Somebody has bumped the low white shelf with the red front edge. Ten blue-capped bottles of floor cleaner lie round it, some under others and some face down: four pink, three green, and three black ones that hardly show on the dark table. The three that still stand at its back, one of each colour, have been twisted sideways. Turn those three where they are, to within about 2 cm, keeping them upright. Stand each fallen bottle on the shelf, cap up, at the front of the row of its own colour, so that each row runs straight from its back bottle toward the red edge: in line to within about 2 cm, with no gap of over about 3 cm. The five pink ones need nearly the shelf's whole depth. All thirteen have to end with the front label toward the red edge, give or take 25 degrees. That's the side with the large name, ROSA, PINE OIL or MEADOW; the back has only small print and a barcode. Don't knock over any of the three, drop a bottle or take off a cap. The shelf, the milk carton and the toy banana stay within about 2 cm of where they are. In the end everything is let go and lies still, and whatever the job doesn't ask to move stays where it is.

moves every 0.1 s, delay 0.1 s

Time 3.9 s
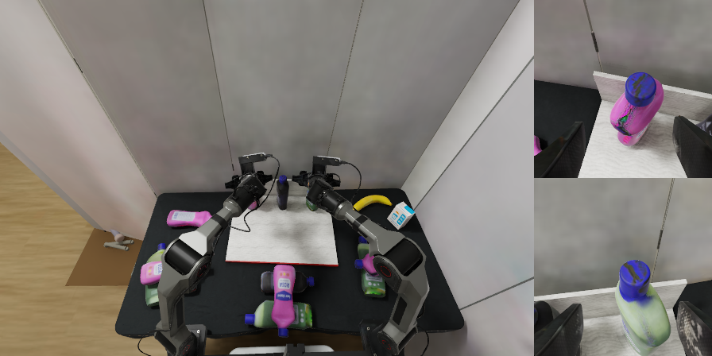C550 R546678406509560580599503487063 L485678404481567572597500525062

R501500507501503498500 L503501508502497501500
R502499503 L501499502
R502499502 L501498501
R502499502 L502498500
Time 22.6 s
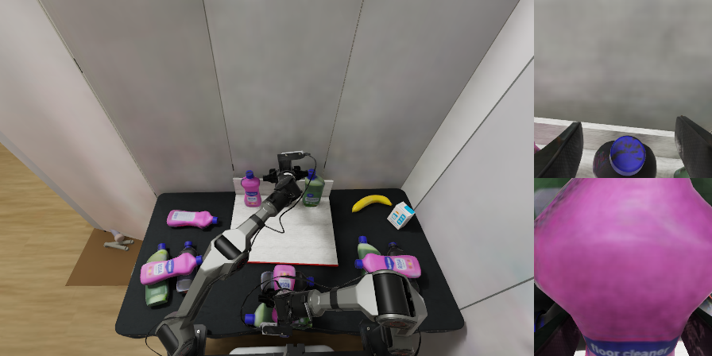C550 R516728311504593536400502505065 L519679412498556583600493507080

R504480501500500500460 L447537450470515524519
R503466501 L433547447467518527500
R499463508502509507490 L424552446466518527500
R490462515505519515490 L423553444466518526500
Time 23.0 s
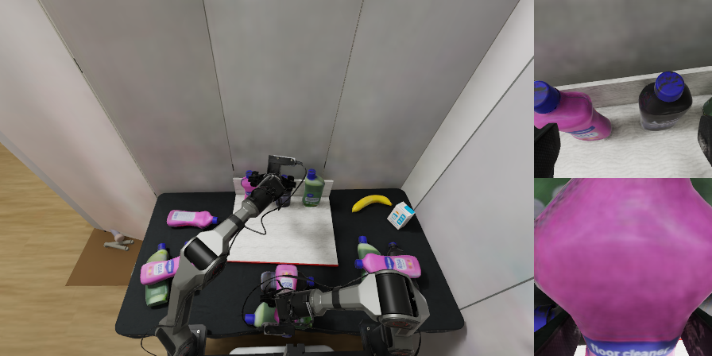C550 R519724311507593536400505507065 L501679396499574568598515485099

R481467524507527523490 L424552443467518524500
R477470530509531526490 L425550441468519523500
R474470536509531528490 L425549440469519521500
R471470539510531530490 L426548439469519520500
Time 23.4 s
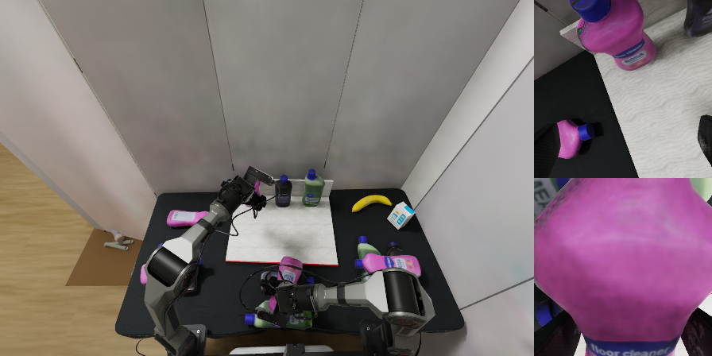C550 R515720318501591540409484538065 L476685380493587548586530458099

R470470542510531530490 L426547438468518519500
R469470543510531530490 L427545437468518518500
R469470544509530530490 L428544436468519517500
R469470545509530530490 L428542435467519517500
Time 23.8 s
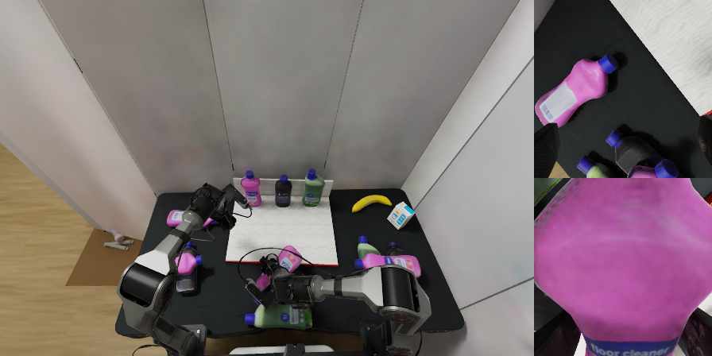C550 R509716330493587549436458565065 L452691364483594530567533434099

R469470547510530531490 L430541435466520516500
R469468548510529531490 L431540435466520515500
R470468548510529532490 L438538439467520513500
R471466548511529532490 L445536443468518512500
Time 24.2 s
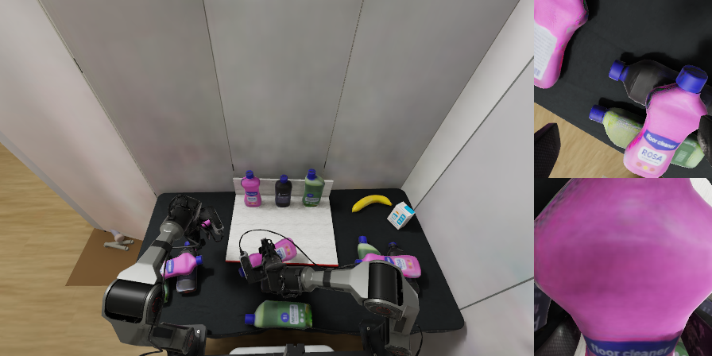C550 R502714344489580559476441577065 L429698349472595512544524413099

R472466548511528532490 L456534450470516509500
R473465549511528532490 L464532455472515508500
R474464549512528533490 L479527465478509504500
R476463549512528533490 L491522473484503501500
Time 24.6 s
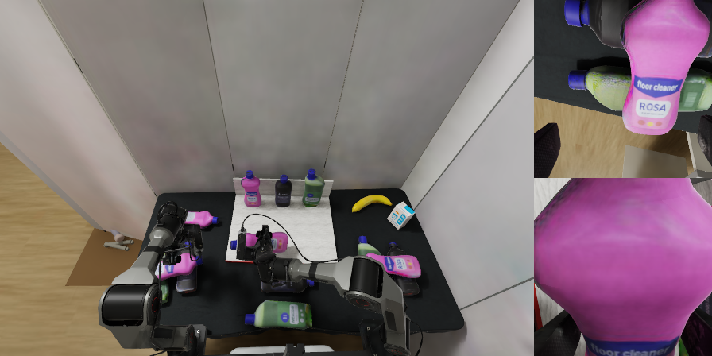C550 R494713357487572568521435573065 L416702340463593500525510404099

R480463549513528533490 L499519478487499499500
R482463548514528533490 L502519479488498499500
R484463548514528533490 L502518480488498499500
R486462547515527533490 L502518480489497499500
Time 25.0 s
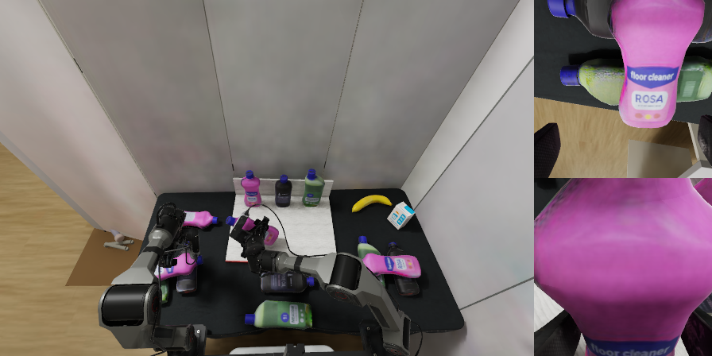C550 R488712371490562577561443554065 L415703338462593499524508403099

R488463545515526534490 L502516483490498499500
R490463544516526534490 L502512487492498499500
R492465541517525534490 L502506492495498499500
R494466539517524533490 L501503496
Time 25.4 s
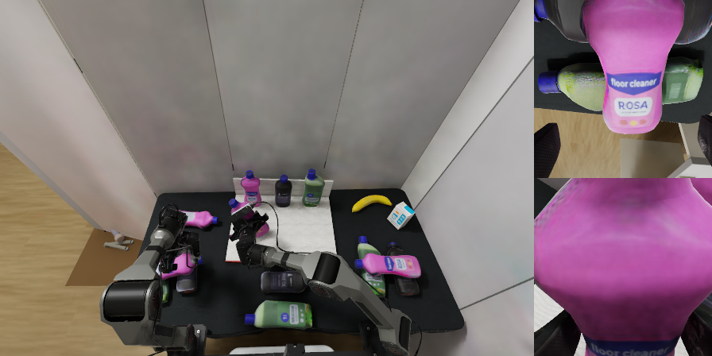C550 R483714384495552585589464527065 L415707335463592491525501403099

R497466534516521530490 L501501498
R497470528515518528490
R498473521513514523490
R499474516512512520490
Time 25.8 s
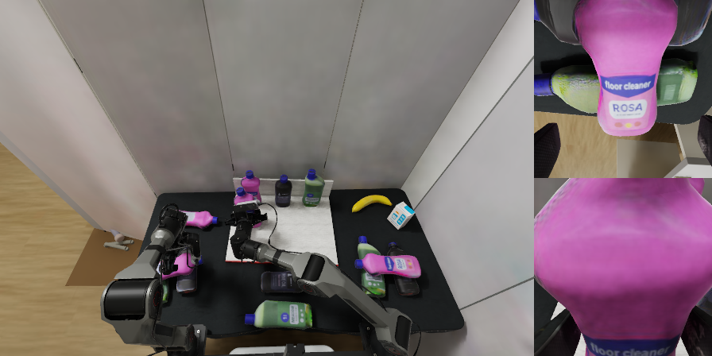C550 R482713393502542591599488503065 L416707334463593490525500403099

R498474511509507514490
R498474506507504509490
R498473504505501505490
R498473503505501504490
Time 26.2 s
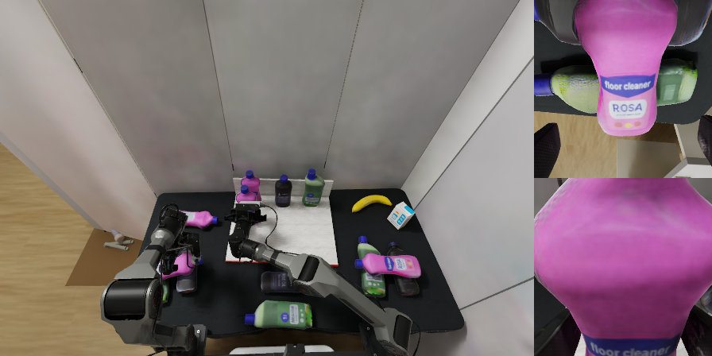C550 R482714395504539592600496497065 L416707334463593490525500403099

R498473503505500504490
R498473503505500504490
R499475502504500503490
R499476502504500503490
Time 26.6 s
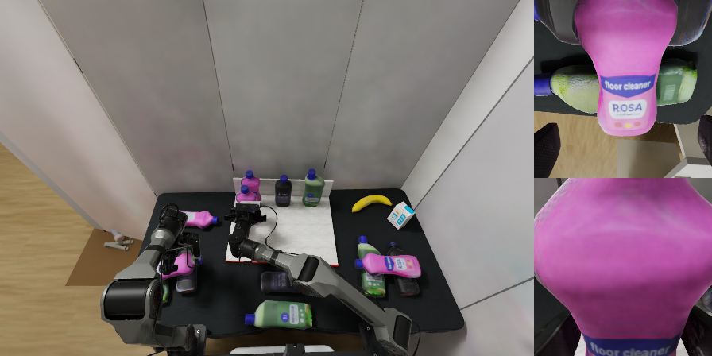C550 R482714395504539592600497497065 L416707334463593490526500403099

R499478502504500502490
R499481502503500502490
R500487501
R500495500
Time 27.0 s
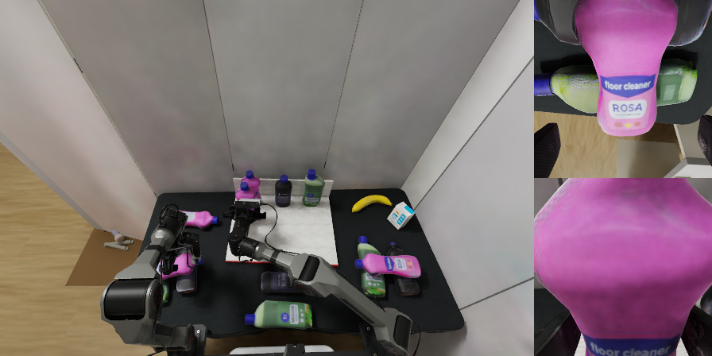C550 R482708396503536593600500497065 L416707334463593490526500403099

R501501499
R500503499
R500504499
R500503499
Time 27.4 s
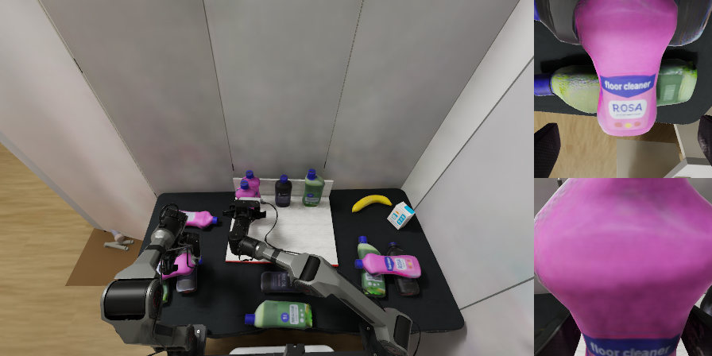C550 R482707396503535594600500496065 L416707334463593490526500403099

R500503499
R500503499
R500503499
R500503499
R500502499
R500502499
hold
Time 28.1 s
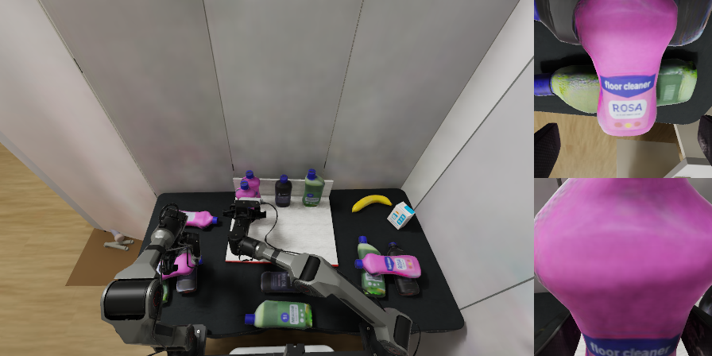C550 R482708396503536593600499497065 L416707334463593490526500403099

hold
hold
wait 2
R502501507502500501490 L499516501
R504503513504500502490 L497532501500501500500
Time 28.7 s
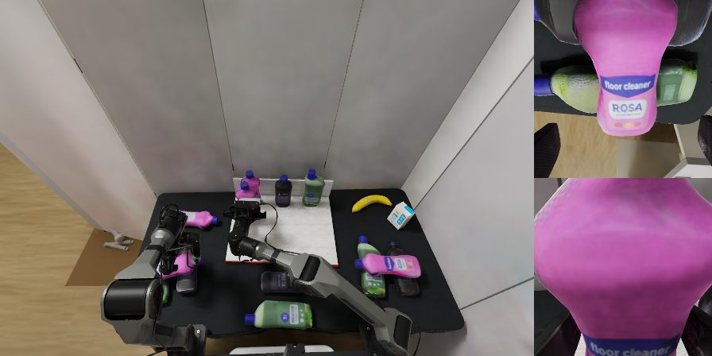C550 R482708396504536593600500496065 L416708334463592489526499403099

R506506518505499502490 L496542503
R507509521505498501490 L495543506502503500500
R508514518504499500490 L493533506503503500500
R506516512 L492525504503502501500
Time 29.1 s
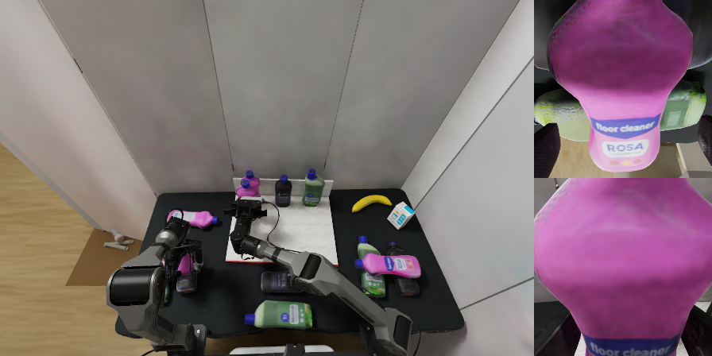C550 R483709401501530595600503498065 L415722333464593488525497403099

R504518507 L491519504503501501500
R500520503499500499490 L492517504
R499518502498499499536 L494510504
R500515502498499499536 L496505504
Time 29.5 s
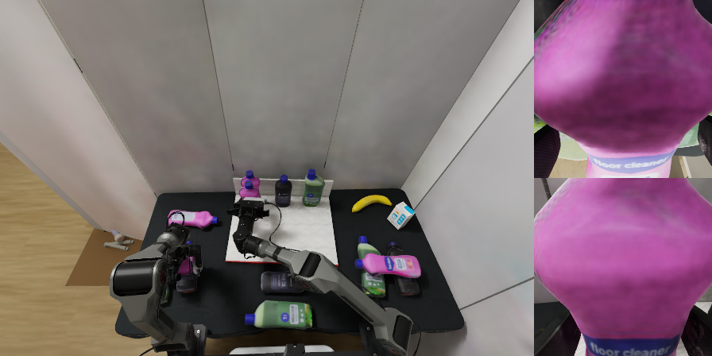C550 R484713402502530595600502497072 L413727333464593489526499403099

R501509502499500500528 L498502503501502500460
R501516501497500499508 L499501503501502500460
R502524500496500498500 L499501503501502500460
R502527500495500498500 L499501503501502500460
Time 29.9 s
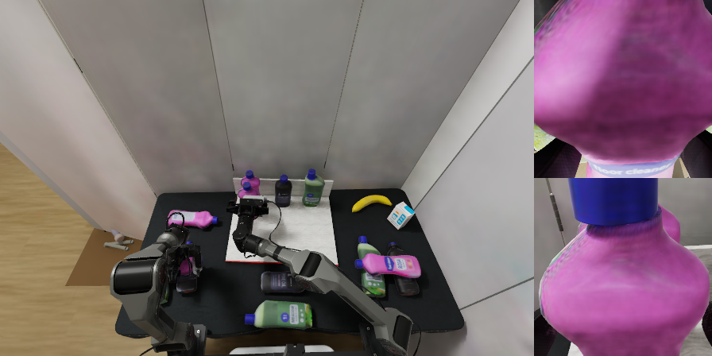C550 R484708403501526596600504498099 L412727333464593489526499403065

R502527500495500498500 L499501503501502500460
R503528500495500498500 L499501502501501500460
R502526500495500498500 L499501502
R502524499495501498500 L499501502
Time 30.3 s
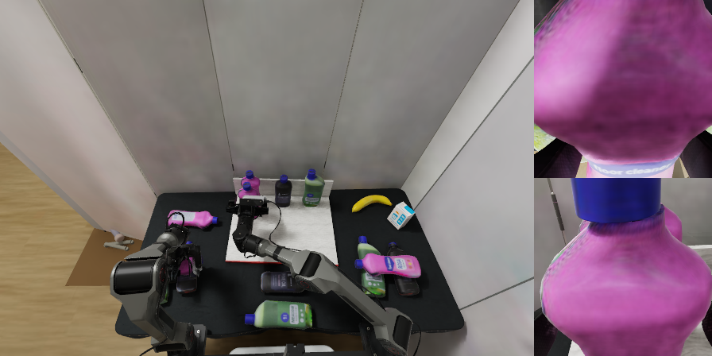C550 R483710402500527596600504499099 L412727333464592489526499403065

R501516490496501498500 L500496502
R500504481 L500491502
R500492469 L501478501
R496482458 L501464502
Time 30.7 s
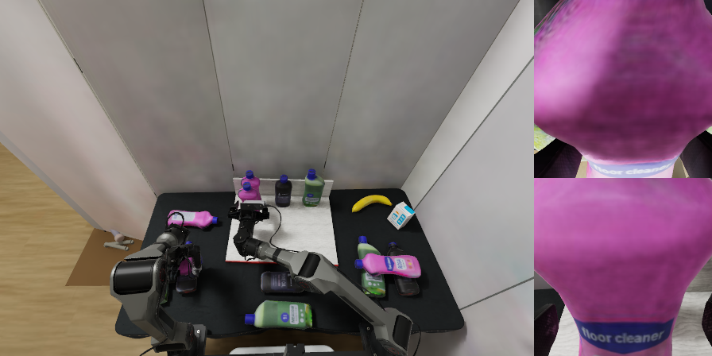C550 R485717398502533594600500498099 L412727333464593489524498403065

R499480454494503508500 L513457509509494494490
R504482454487506514500 L524454515517487488490
R516489456476510520500 L539458522523482482490
R524496456468514524500 L548460527525480478490
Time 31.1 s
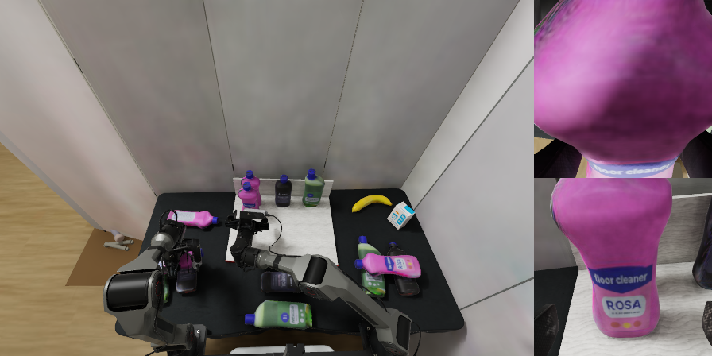C550 R485713383502545589599511492099 L418717337474597499533508406065

R528502454464516527500 L555462532526479475490
R527506452463515528500 L560461538528480473490
R529508452464516528500 L563463542529481472490
R529508451465517528500 L564464545530481471490
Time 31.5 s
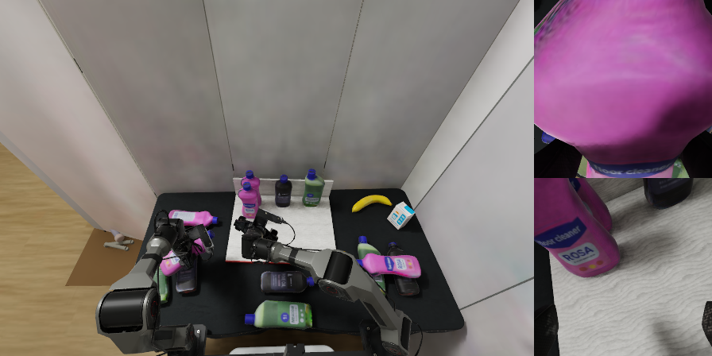C550 R496714368498578562588530464099 L434711345497598520556518419065

R527508450467520528500 L564469546530480470490
R526507449468521529500 L563473545530480470490
R525507448469524529500 L562476545530479470490
R524506447470525529500 L560475546530478470490
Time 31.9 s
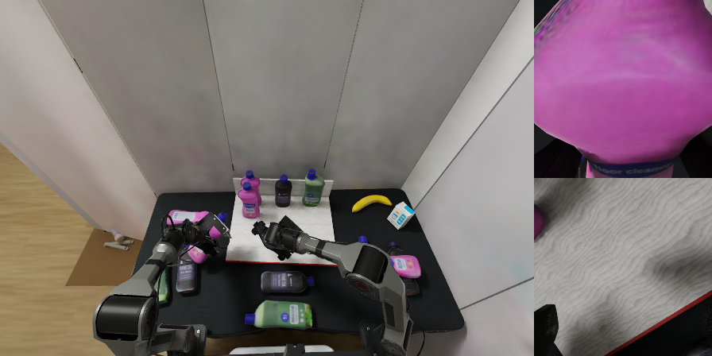C550 R508717352484594530565533432099 L453709357515587547577519439065

R522504448472528529500 L559476548530476470490
R520503449473529528500 L557477548530474471490
R516501455476528526500 L551478545529473475490
R513499461478527523500 L542478542527472480490
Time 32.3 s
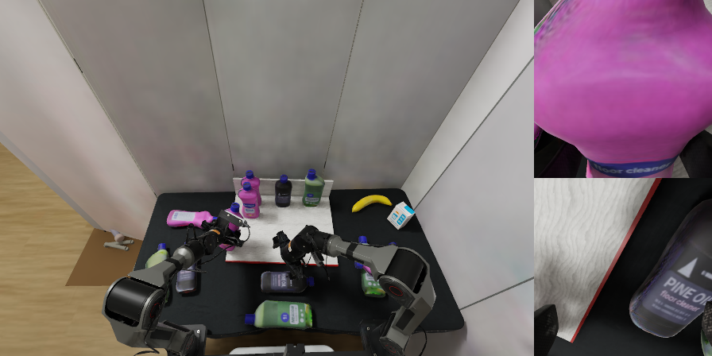C550 R517720334463593507530519407099 L473711369521567572593510464065

R509497472483523519500 L529478535524474484490
R506496480487520515500 L523477530522477486490
R503496488492514511500 L517473525519483488490
R501496493495510508500 L513472521516487489490
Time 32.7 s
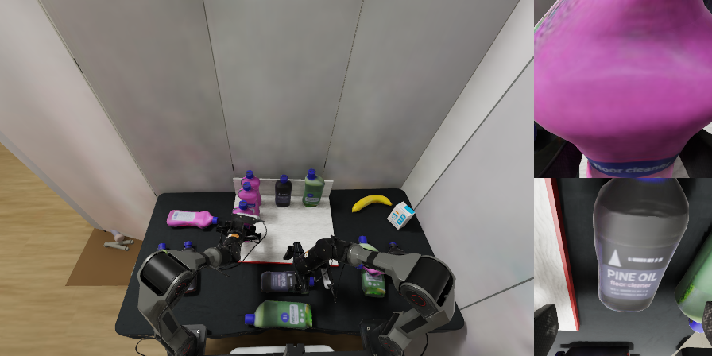C550 R521720326449586501504504400099 L480714376507552585599506488065

R500497497497506505500 L510473516512492491490
R499497500499503503500 L508472513510495493490
R499497500 L508472511508497494490
R500497500 L507472511508498494490
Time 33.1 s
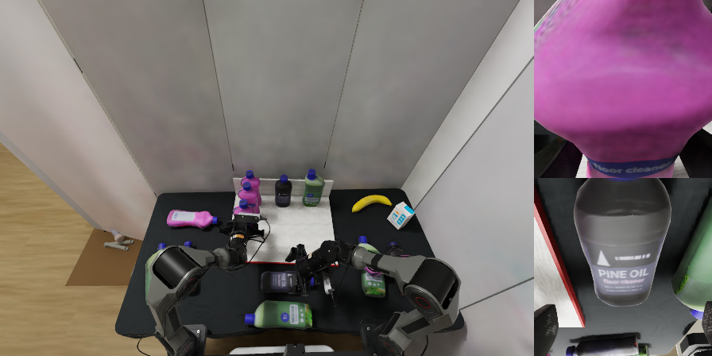C550 R521719325446584501499501400099 L480714378503549587600504494065

R500497500 L508473511508499495490
R500497500 L508472511508499495490
L506475509508499496490
L504481506506499497490
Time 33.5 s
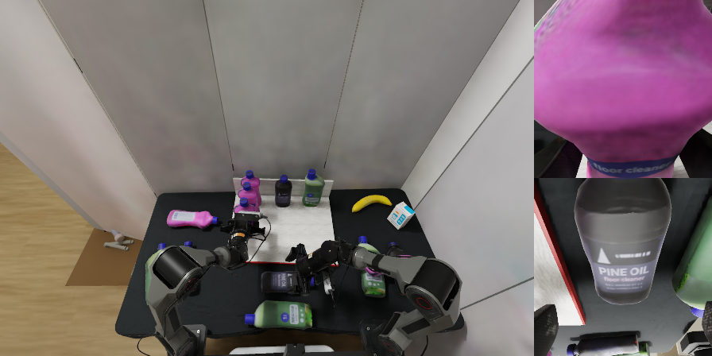C550 R521719325446584502499502400099 L482711380504546589600502495065

L501487503504499498490
L501492501
L500496500
hold
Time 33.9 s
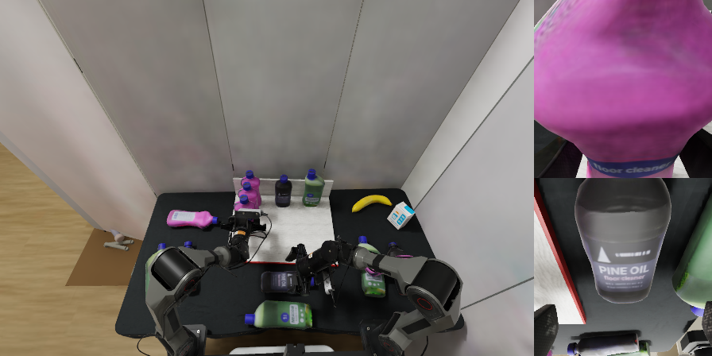C550 R521719325446584502499502400099 L482708381504543590600500495065

hold
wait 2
R499517502500500494500 L502504506
R499533504500500489500 L505507511501500499490
R498543506500500486500 L507510516
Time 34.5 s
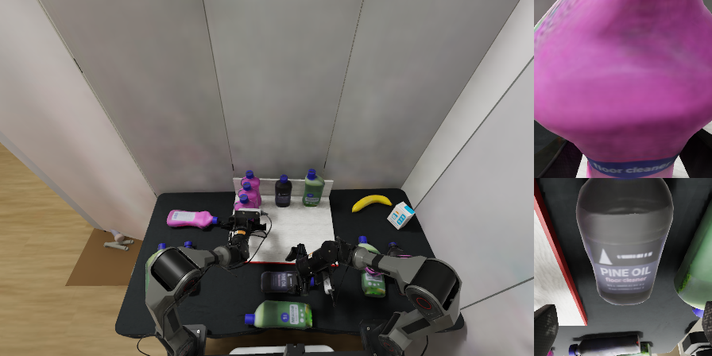C550 R521722326449586502498502400099 L483707382504542591600499496065

R496544507500499486500 L507514517500500499490
R493534506500499491500 L504516513
R491526504501499495500 L501517508
R490520502 L499518504
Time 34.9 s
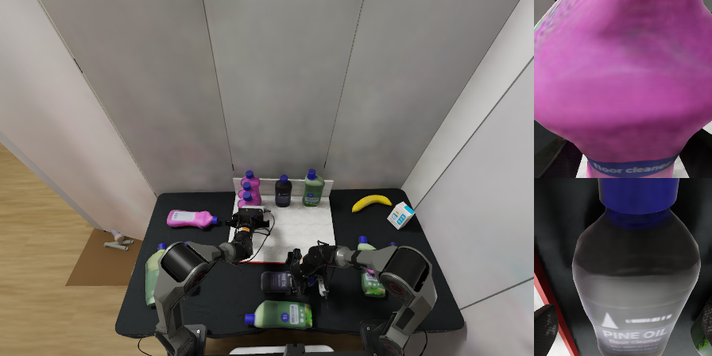C550 R520735327460592502498501400099 L486711386505541591600498495065

R490518501 L498518502
R491512501 L498515502498499501536
R493506501 L497513501498499501536
R495503501500499501460 L497510501498500502528
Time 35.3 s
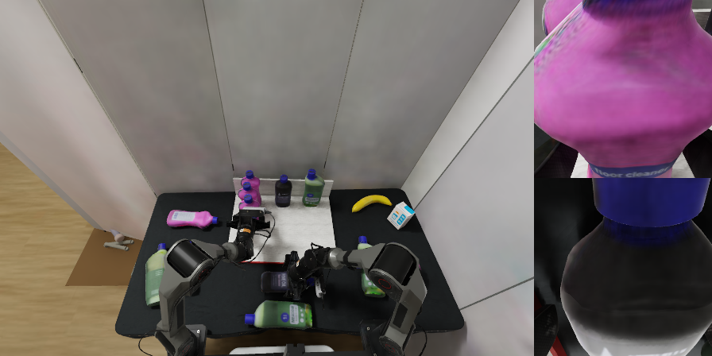C550 R519739327461592503498502400099 L486710388504537593600497497091

R495502500500499501460 L496520495494501502508
R496502500500499500460 L497526493492501503500
R497502501500500500460 L496526492492501502500
R498502501500500500460 L496527492492501502500
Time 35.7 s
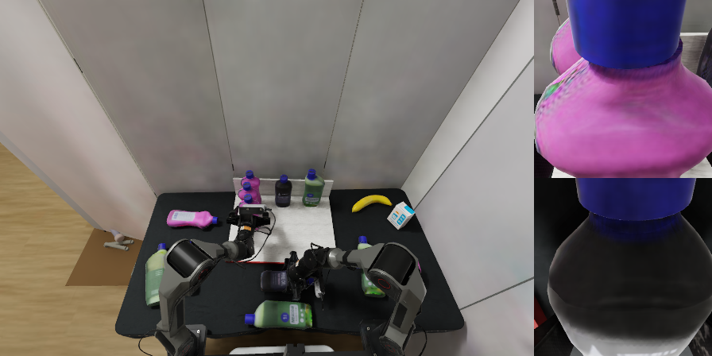C550 R518739327460592502499502400070 L486709389504535593600497497099

R498502501500500500460 L496526493492501502500
R498502501 L498523493492501503500
R499502501 L499517494494501502500
R500497500 L498507487497500501500
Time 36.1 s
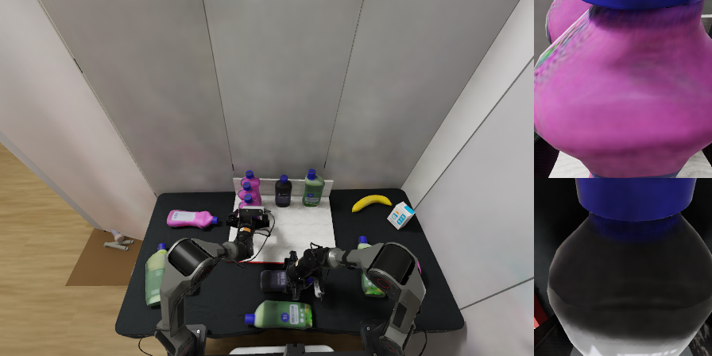C550 R517739327460592502499502400070 L486714387505541591600498496099

R500491500 L497500479
R500481500500500505490 L496493468
R499471500501499510490 L498483461
R498465503506496514490 L485484461496501497500
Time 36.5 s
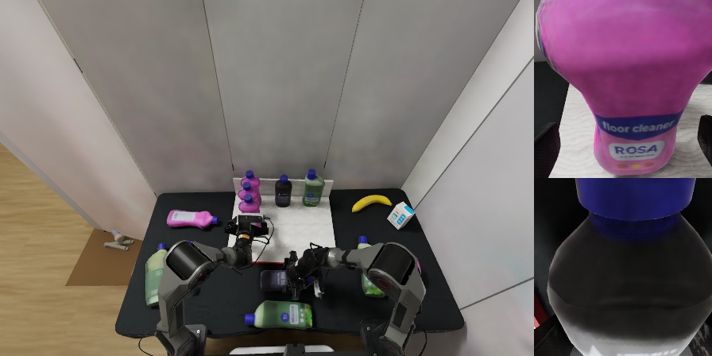C550 R518738327459591502499501400070 L484715377504545589600499496099

R497461508512494516490 L472489464488502495500
R497466517521490511490 L456498469481503494500
R498471524529487506490 L446506472476502494500
R499473533533486502490 L442509474476501495500
